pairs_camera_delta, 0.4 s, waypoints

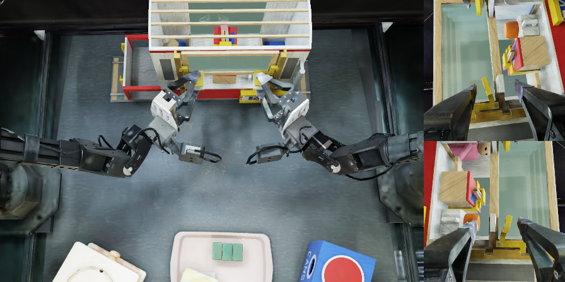R 99 -117 836, -67 -69 26, -4 -31 -95, 47. L -33 -120 836, 65 -71 26, -4 31 95, 48. Camera 976, 0 -26 -96

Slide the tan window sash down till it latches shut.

R: position x=-1 y=+0 z=-1 rotation rx=+0.1 ry=-0.1 rz=-0.3 grip=-44 | L: position x=+0 y=+0 z=-1 rotation rx=-0.5 ry=+0.2 rz=-0.2 grip=-44
